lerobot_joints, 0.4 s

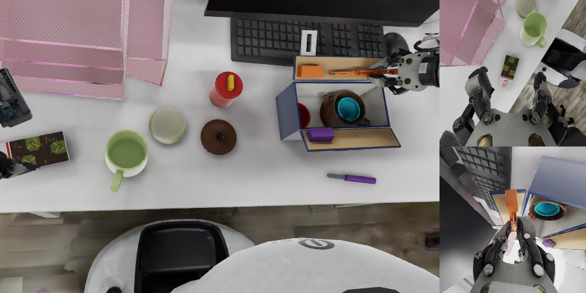R joints -27 -19 25 -87 98 57 3, 470 -342 147, 31 42 -85, -93 -6 -37, 11. L joints 25 14 -7 -118 29 -40 -18, 299 351 193, 29 -50 -82, -87 -50 0, 88. Camera 151 189 851, 20 -24 -95, -4 -97 24
{"right_j1.pos": -26.7, "right_j2.pos": -19.0, "right_j3.pos": 24.9, "right_j4.pos": -86.7, "right_j5.pos": 98.1, "right_j6.pos": 57.1, "right_j7.pos": 2.7, "right_grip.pos": 9, "left_j1.pos": 25.0, "left_j2.pos": 14.2, "left_j3.pos": -7.0, "left_j4.pos": -118.0, "left_j5.pos": 29.5, "left_j6.pos": -39.9, "left_j7.pos": -18.0, "left_grip.pos": 73}

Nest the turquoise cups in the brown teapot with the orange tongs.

{"right_j1.pos": -28.3, "right_j2.pos": -19.9, "right_j3.pos": 24.8, "right_j4.pos": -87.1, "right_j5.pos": 102.3, "right_j6.pos": 53.9, "right_j7.pos": -0.4, "right_grip.pos": 3, "left_j1.pos": 25.0, "left_j2.pos": 14.2, "left_j3.pos": -7.0, "left_j4.pos": -118.0, "left_j5.pos": 29.5, "left_j6.pos": -39.9, "left_j7.pos": -18.0, "left_grip.pos": 73}
